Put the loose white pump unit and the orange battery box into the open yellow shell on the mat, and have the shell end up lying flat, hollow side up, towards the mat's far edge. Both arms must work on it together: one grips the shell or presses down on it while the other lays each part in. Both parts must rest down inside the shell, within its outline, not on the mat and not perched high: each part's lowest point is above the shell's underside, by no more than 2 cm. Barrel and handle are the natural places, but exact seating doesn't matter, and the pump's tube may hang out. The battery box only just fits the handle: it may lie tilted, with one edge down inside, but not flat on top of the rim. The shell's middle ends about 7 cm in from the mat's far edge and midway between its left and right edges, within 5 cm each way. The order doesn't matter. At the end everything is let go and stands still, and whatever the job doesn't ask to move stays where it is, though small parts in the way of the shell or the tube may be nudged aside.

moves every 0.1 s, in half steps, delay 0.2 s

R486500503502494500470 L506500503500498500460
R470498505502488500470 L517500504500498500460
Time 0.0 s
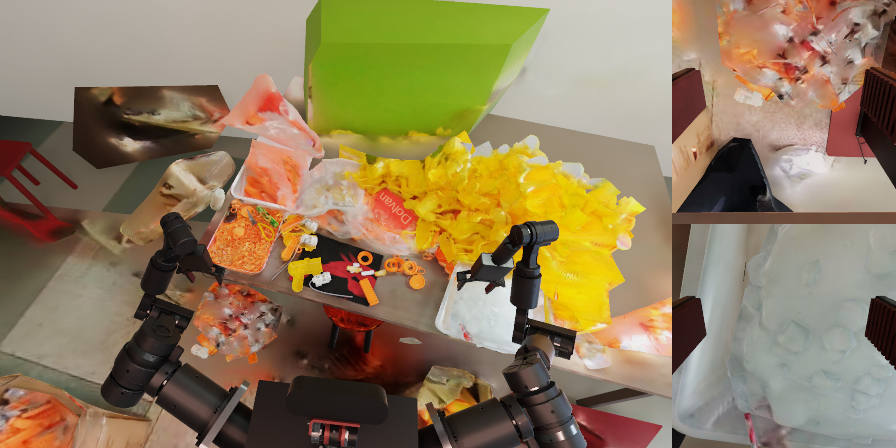C557 R625793373498600501599502489088e646761326 L396792378498600499600502494087e368764343

R437498510504472502479 L531498509500496500465e491482513
R407496518508460503500e490484521 L546498515502492500485e490476519
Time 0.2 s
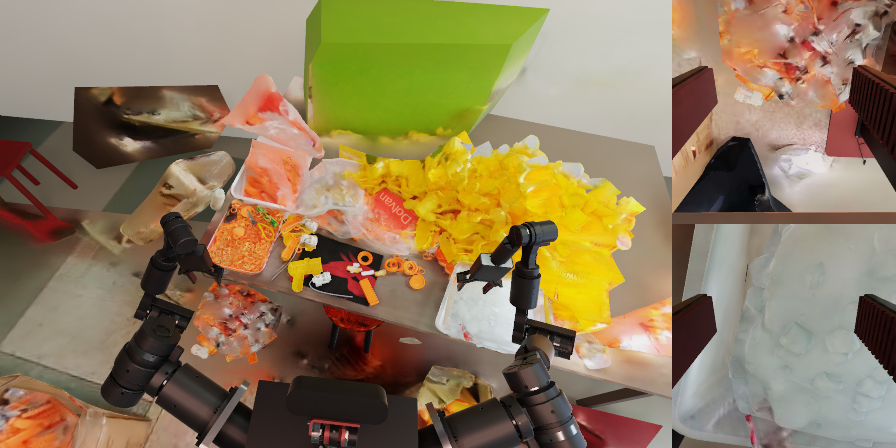C557 R623793373498600502600502491069e645761326 L396793378498600499600502495067e368764343

R382496522510450503506e485478528 L561498522502490500500
R368496526510442501500 L573498527502488500500
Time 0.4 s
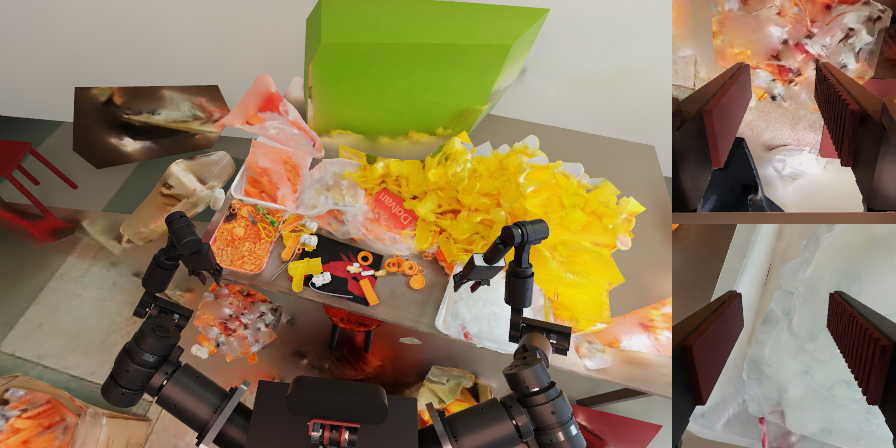C557 R616793375496600503600504502053e643761328 L400793379498600499600502499039e368762344

R362496526512442503500 L587498529502486500500e546482541
R360496524512442503500 L594498533502484500500e547476543
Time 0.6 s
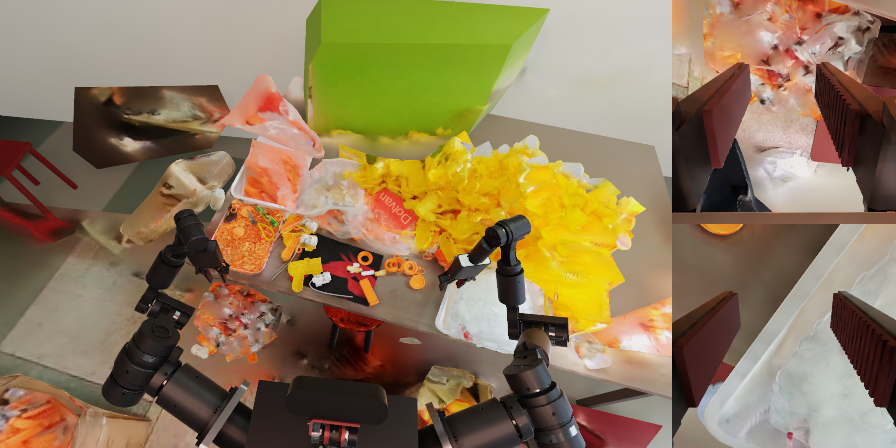C557 R607793377495600506599504516055e643759329 L404793381498600499600502503040e369761346

R360496524510442503500e452472537 L594498533502486500500
R360496526510442503500e450468537 L594498533502484500500
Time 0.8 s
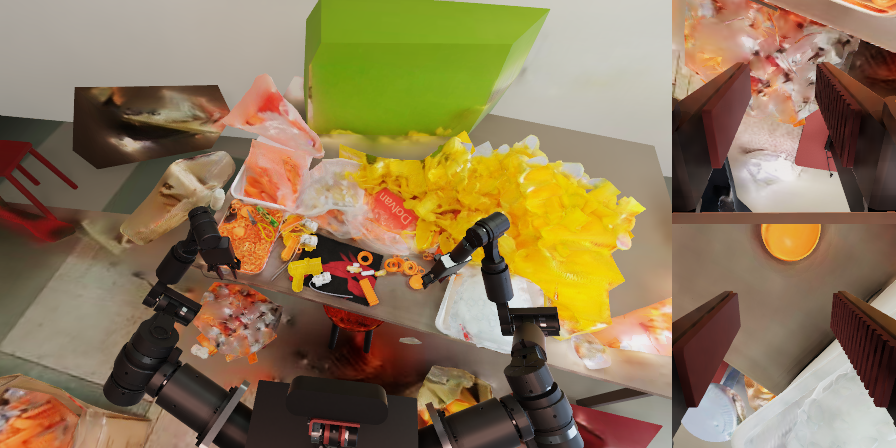C557 R592793380492599509593504538055e637758333 L413793384498600500599502510040e374760350

R364496526512444503500 L596504532502484500500
R362494524512444503500 L596508532502484500500
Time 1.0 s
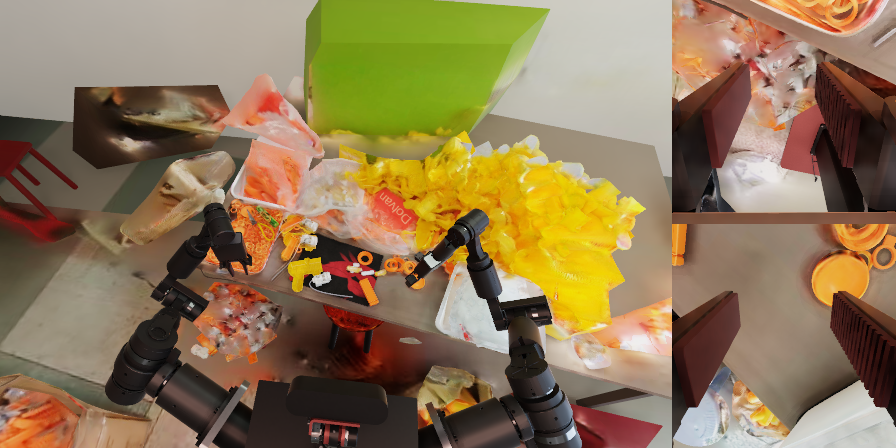C557 R577793383489599511582503557055e632756337 L422793388498600500599502516040e380758355

R362494524512444503500 L596516530502484500500e561482522
R360496524512444503500 L594522531502484500500e558484518
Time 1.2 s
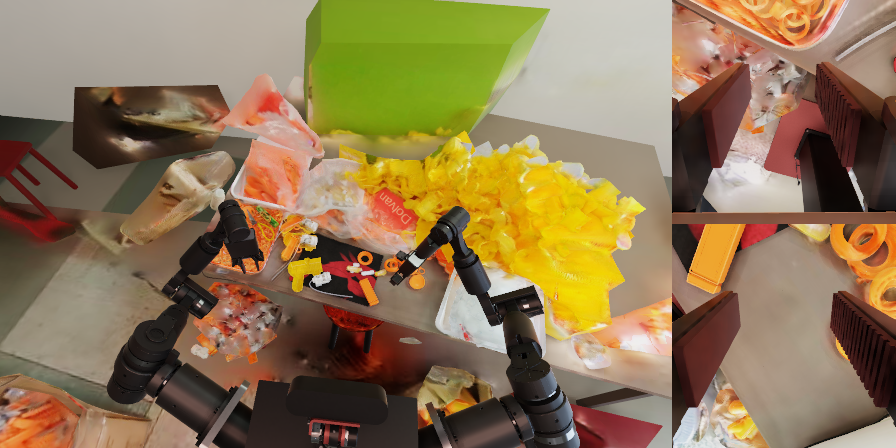C557 R559793386484598513564501577055e624752341 L434794393498600501597502525040e389757358

R362500524510444503500 L583526528502486500500
R362504524510444503500 L577530522500486500500
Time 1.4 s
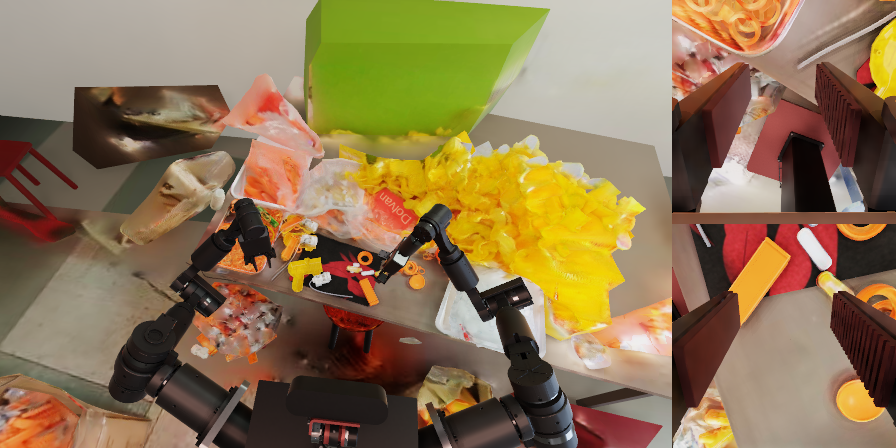C557 R544793389480597513546498589055e617750343 L444796396498600501595501532040e395755360

R366518524512446503500 L560528518500488500500
R368532524512446503500 L550524513502492500500
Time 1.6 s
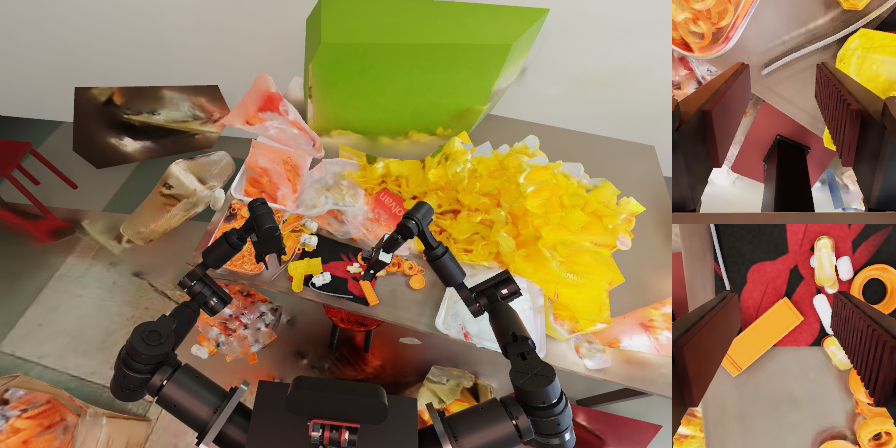C557 R529794392475596512526494596055e609746345 L452800399498600501593501538040e401754361

R387542518508452501500 L533516507
R407548514506458501500 L520510502500498500500
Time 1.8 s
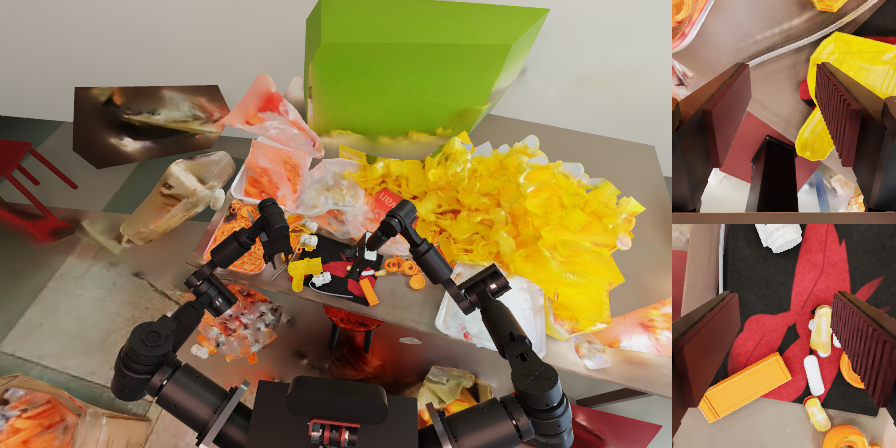C557 R515796395472595512505489599055e601744346 L457803401498600502591501542040e405754361

R439536508506472501500 L512502501
R464522506504486500500 L508498499
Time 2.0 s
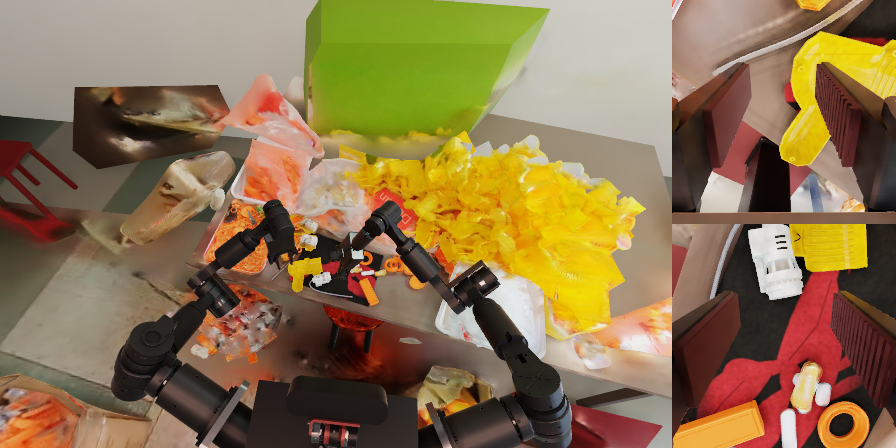C557 R504801397469595509487486598055e594742346 L460805402498600502590501543040e406754361

R484508502502492500500 L506498497
L504498498
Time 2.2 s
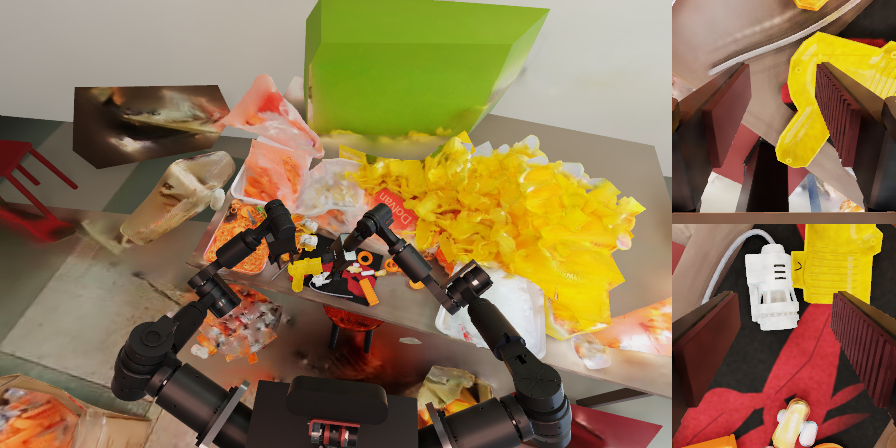C557 R498805398468594508478484596055e590741345 L460805402498600502590501544040e407754361

L504498498
L504496498
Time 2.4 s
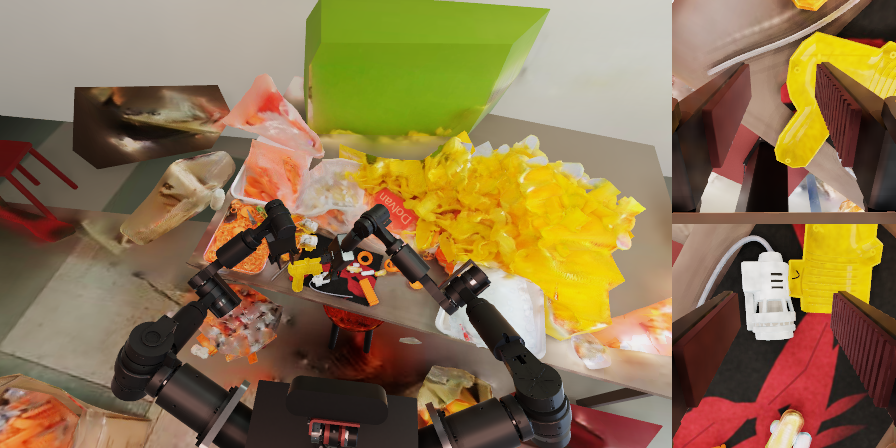C557 R497806398467594508477484596055e589740345 L460805403498600502590501544040e407754361

L502498498
hold
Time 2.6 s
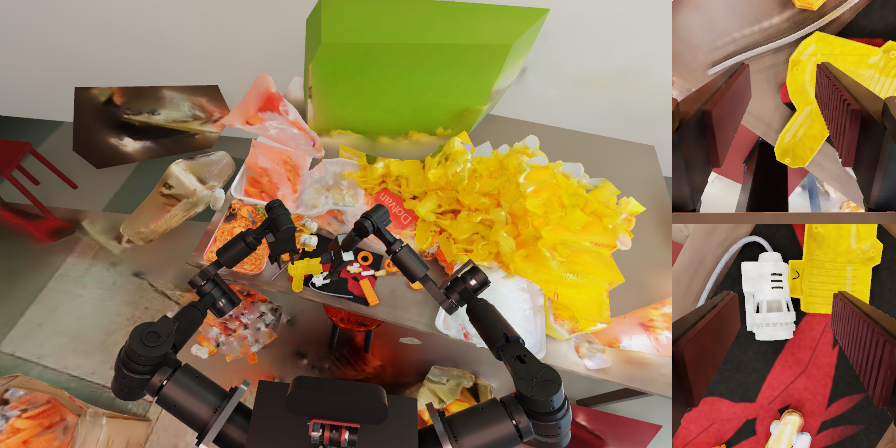C557 R497806398467594508477484596055e589740345 L461805402498600502590501544040e407754361

hold
hold
